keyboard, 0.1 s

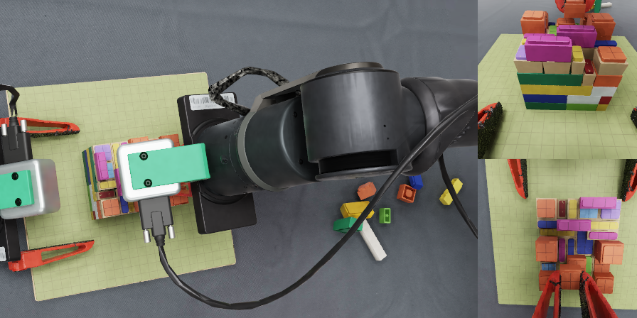R 210 630 69, -21 98 -3, -18 0 98, 14. L 130 695 60, 93 34 15, 16 0 -99, 98. Camera 704, 39 91 12, 92 -39 0

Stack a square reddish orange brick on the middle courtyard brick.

R> s1 x14
